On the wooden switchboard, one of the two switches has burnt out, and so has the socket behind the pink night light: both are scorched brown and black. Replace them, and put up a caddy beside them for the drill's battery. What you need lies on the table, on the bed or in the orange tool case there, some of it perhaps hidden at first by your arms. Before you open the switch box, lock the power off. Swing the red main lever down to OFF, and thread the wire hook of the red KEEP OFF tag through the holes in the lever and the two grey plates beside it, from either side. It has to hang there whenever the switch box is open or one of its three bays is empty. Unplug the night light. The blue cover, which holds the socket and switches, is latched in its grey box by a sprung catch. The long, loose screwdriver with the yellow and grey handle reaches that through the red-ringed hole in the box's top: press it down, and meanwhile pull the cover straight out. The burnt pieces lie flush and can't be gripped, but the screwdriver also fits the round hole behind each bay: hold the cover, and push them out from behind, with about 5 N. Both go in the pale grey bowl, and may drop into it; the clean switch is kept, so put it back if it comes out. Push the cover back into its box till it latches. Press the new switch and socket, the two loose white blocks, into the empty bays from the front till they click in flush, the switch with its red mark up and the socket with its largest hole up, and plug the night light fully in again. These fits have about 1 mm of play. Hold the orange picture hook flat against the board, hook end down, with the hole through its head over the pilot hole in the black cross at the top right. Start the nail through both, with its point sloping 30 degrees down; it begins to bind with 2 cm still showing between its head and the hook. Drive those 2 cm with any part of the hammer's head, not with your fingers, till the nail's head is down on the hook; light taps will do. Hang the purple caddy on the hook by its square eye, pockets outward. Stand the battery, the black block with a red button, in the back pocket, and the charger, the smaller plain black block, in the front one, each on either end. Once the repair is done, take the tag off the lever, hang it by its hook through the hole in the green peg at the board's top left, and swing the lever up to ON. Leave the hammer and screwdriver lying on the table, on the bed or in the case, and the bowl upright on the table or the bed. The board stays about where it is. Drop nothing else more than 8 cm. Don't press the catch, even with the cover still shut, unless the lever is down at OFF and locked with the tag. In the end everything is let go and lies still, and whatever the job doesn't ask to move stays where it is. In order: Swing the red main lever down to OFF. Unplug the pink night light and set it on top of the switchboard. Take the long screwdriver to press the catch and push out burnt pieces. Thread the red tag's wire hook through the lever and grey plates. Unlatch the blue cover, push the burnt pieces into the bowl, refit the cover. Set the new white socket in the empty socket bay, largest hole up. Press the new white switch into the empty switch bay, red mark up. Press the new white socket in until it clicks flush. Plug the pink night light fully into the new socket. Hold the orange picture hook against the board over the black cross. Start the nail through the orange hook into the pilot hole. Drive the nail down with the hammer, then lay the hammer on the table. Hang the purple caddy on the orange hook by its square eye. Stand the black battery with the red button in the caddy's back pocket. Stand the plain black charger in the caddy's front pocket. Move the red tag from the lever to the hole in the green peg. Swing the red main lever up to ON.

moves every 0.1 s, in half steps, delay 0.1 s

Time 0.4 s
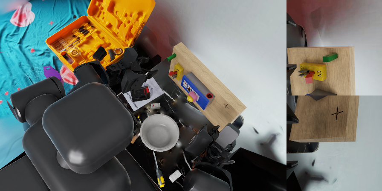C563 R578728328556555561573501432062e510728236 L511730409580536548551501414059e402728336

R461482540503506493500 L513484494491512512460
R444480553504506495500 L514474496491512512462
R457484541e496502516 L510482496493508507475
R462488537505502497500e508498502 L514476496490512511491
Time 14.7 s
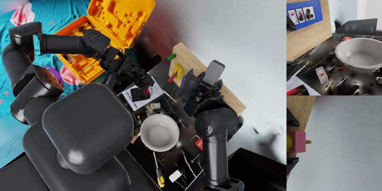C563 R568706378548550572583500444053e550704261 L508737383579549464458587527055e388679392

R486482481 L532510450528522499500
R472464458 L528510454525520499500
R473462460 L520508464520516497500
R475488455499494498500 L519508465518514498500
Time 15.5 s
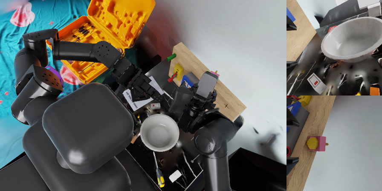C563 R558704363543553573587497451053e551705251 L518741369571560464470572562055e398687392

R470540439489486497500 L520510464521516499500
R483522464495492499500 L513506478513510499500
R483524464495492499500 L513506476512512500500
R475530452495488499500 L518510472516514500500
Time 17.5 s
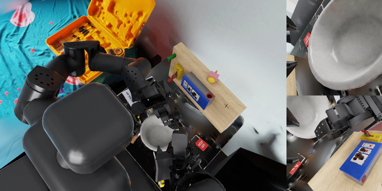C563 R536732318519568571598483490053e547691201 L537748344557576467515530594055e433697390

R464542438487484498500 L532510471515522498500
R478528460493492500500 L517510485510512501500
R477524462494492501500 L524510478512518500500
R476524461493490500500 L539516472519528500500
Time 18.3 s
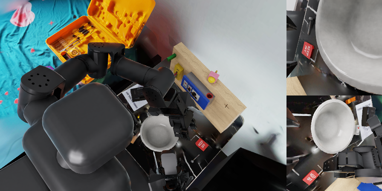C563 R527743302511573567598480506053e548672191 L552752332547581466547509588055e456691384

R478522464493492500500 L523512488512516500500
R478522464494492501500 L524512485512516500500
R480520468496492500500 L521510485510514501500
R481522465493492500500 L519508489509512499500
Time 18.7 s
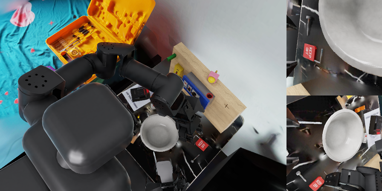C563 R524746296508575565597479512053e549666190 L557754328543584467558502581055e465687381

R484520470493494500500 L518506491509510499500
R487516475496496500500 L517506490509510499500
R487514480496496500500 L517506490509512499500
R489516478496494500500 L518508491507512500500
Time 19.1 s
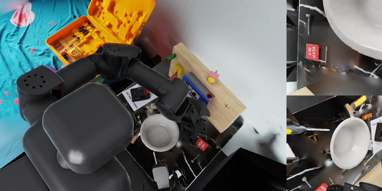C563 R521750291506577563597479516053e549662190 L560755326541586468564498576055e470685378

R489514478496494500500 L511506495504506500500
R490514476496496500500 L504504502
R490512480496496500500 L499502503
R491512482
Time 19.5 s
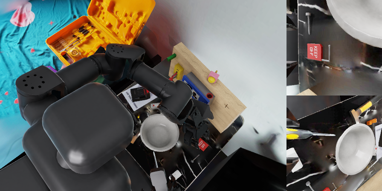C563 R519752287504578562596479520053e550660190 L562755324540586468568496574055e472683376

R493510485497498499500
R493510485497496499500 L500502504
R493510485 L500502504
R493510485496498500500
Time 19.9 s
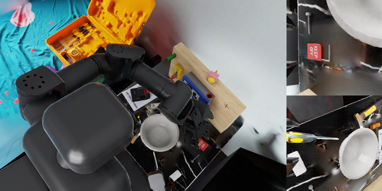C563 R518754285503579561595479522053e550660190 L562755324540586468568496574055e472683376

R495506489
R498502497
hold
hold
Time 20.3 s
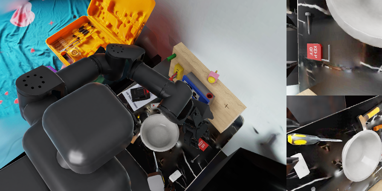C563 R517755283503580560595479523053e550660190 L562755324540586469568496574055e472683376

hold
R496512505500498500486 L509512499
R497524511500498500486 L518524498
R500530516500500500491 L518530491
R502530518 L516532492500502500500
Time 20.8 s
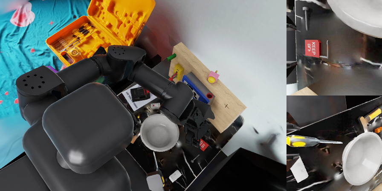C563 R516758284502580559595480524041e548665189 L565758325540586469567495574055e473684375

R502524518 L513530494
R501522513 L509526492
R502520511 L508522490
R502518508 L508520490
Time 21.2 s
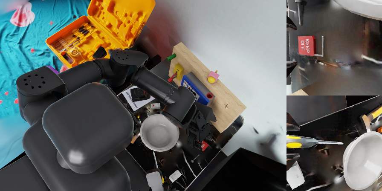C563 R516763287502580560595480524040e543674188 L567764325540586470568494574055e475685371

R502512508 L505516492
R502512508 L503514493
R502512508 L504512491
R502510503 L502508492
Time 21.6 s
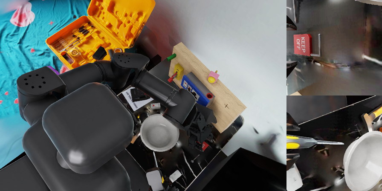C563 R516765289502580560595480524040e542678188 L569767324540586470567495574055e476686369

R502510503 L501510490
R503512505 L504512491
R503508505 L501510490
R504504502 L500504493
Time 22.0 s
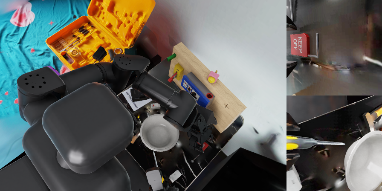C563 R516767290502580560595480524040e540680188 L569769324540586470568495574055e477687368

L500502493
L500500493
L499500494
L499502494
L499502494
L499500494
L499500494
L499502494
L499500494
L499500494
L499500494
L499500494
R502502499500500500460 L498500492498502501460
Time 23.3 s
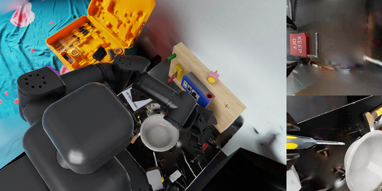C563 R517767290502580560595480524040e540681188 L570769324540586470567495574055e477687368

R500502500500500500460 L495500491498502501460
R503500498500500500472 L497502495501502502460
R502500496500500500479 L497504499503500501464
R501500497500500500479 L497504499500500500464
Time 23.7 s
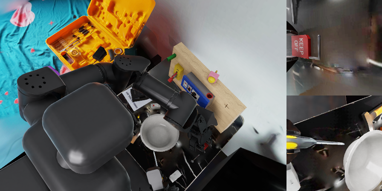C563 R517767290502580560595480524023e540681188 L569768322540586469568495573037e477687368

R498500497500500500479 L497504499500500500464
R500500496 L496504500
R501500497 L496504500
L496504500
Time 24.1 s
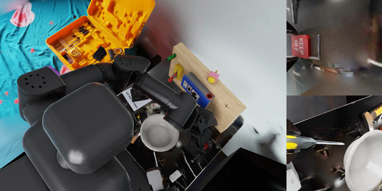C563 R517767290502580561595480524023e541680188 L569768322540586469568495573037e477687368

L498504501
L498504501
L498504501
L497504502
L497504502
L498504501
L498504501
L498504501
L486476497497496502490
L477448493494494501490
L478426487493494500490
L491448489495496499490
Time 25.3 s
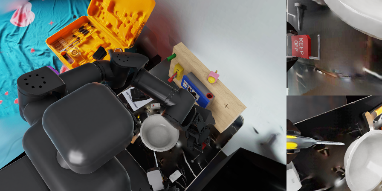C563 R517767290502580560595480524023e541680188 L566763322539586468566498575037e475687371

L491454501486488499490
L484448512475476501490
L484440517472472501490
L484438512471474502490
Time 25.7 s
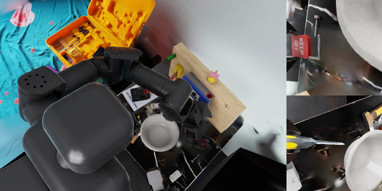C563 R517767290502580560595480524023e541680188 L563753323543582463556508582037e470687376

L484444512471474502490
L486448516472472501490
L486454516471472502490
L485458518471472502490e451520520
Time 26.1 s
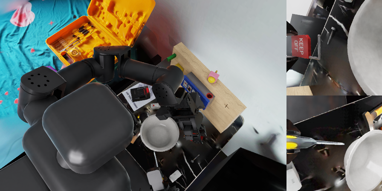C563 R517767290502580560595480524023e541680188 L559743325549575456539526588037e461692381

L486466520472472501490e450520519
L486472520472472501490
L488478519471472502490
L489482521471472502490
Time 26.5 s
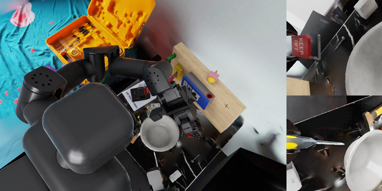C563 R517767290502580560595480524023e541680188 L556737329558566452521545587037e450697383

L487486522472472501490
L487488522473472502490
L487490522472472503490
L489490521471472502490
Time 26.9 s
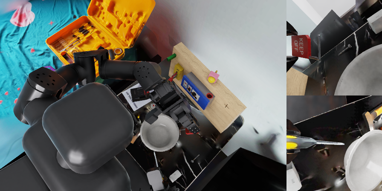C563 R517767290502580560595480524023e541680188 L554734333566558452503562579037e440704383

L487492522471472502490
L487492522472472501490
L487492524473472502490
L487492522472472503490
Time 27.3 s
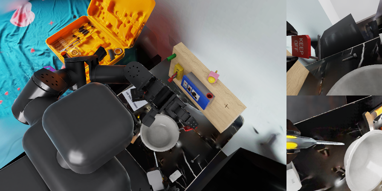C563 R517767290502580560595480524023e541680188 L551733338575549456487577563037e430709380

L487492522471472502490
L486494523471474502490
L487496524472472503490
L489496523473472502490
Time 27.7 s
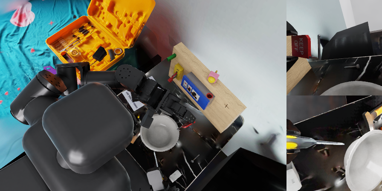C563 R517767290502580560595480524023e541680188 L549732342582542462475587542037e420714376

L487496522472474501490
L487498524471472502490
L487500524471472502490
L487500522471474502490
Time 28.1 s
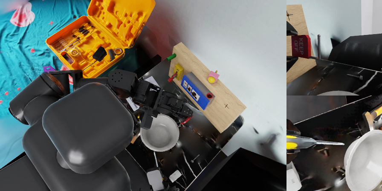C563 R517767290502580560595480524023e541680188 L547732347588536471467593517037e413718369

L490500522472474501490
L489502523472472501490
L487504522469472500490
L490504522469472500490
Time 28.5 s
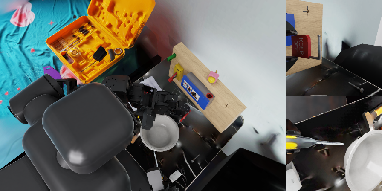C563 R517767290502580560595480524023e541680188 L545733352593533482465593492037e407722362

L490506525471472499490
L490506525471474499490
L490510525469474500490
L490510525469472500490
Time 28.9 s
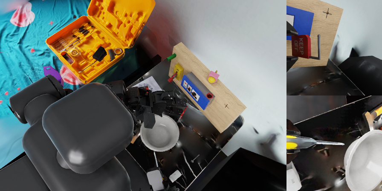C563 R517767290502580560595480524023e541680188 L543735356595530493469589466037e404725352

L490512525471472499490
L490512525471474499490
L490514525471474499490
L491512527471472499490
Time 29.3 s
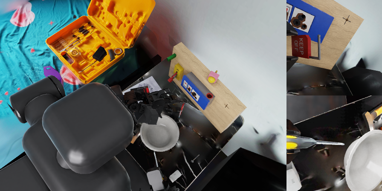C563 R517767290502580560595480524023e541680188 L541738361595530505478579443037e403727342

L491512524472474501490
L492510521476478498490e502502487
L493508519480482498490e498500504
L495504508493492500490
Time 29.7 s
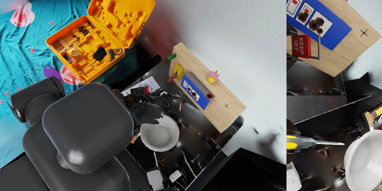C563 R517767290502580560595480524023e541680188 L539741366593532516490566426037e404729335

L499500505493494500490
L497504511488490500490
L497506514486488499490e504500502
L497506514487488498490e501500509
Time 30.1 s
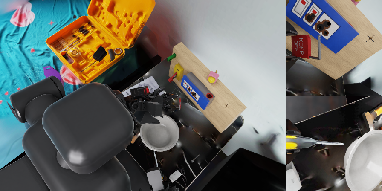C563 R517767290502580560595480524023e541680188 L538743368592533520495561421037e404729334

L496502509493492500490
L499498503
L501496502
hold
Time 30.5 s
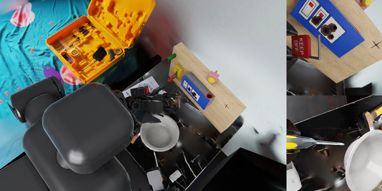C563 R517767290502580560595480524023e541680188 L538743369591534522499557418037e405729334

hold
L497506511486488499490
L495516522474476500490
L492520529471472499490
L490522530471472499490e516502495
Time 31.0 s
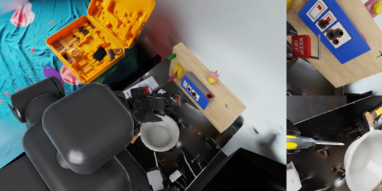C563 R517767290502580560595480524023e541679188 L537745372589537528508547412037e407730330

R500476484499498498490 L491522527477476500490e510502513
R502450468500496496490 L496514521482482502490
R502434466500492493490 L499512517481484500490
R501458478500494496490 L499506514489490497490e504500514
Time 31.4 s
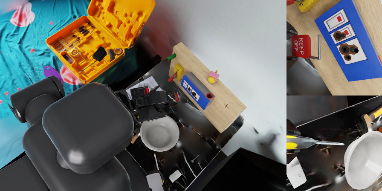C563 R517761286503580560594478525023e545671188 L536750376584543534522531408037e411730328

R490464492500484488490 L495514522486484499490e508500516
R481456500501474478490 L493522527477478500490
R474452507500470477490 L496524528471474499490
R474454511500470477490 L492526533471472502490e535502488
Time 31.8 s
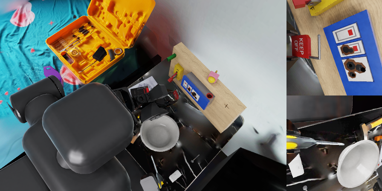C563 R516753283504580560587467538023e549661190 L535753380579547538534517408037e414731327

R486458520506468480490 L492526533471472502490e534502498
R491476515506482491490 L496512524486484499490
R498494501 L499502510497496499490
hold
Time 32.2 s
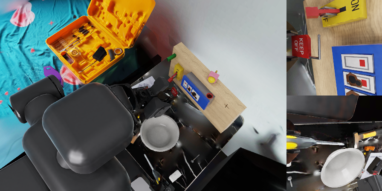C563 R514747286503578562575457550023e549661190 L534757384573554542547504412037e420731325

hold
hold
hold
L501496497502502499490
L501492495504504500490
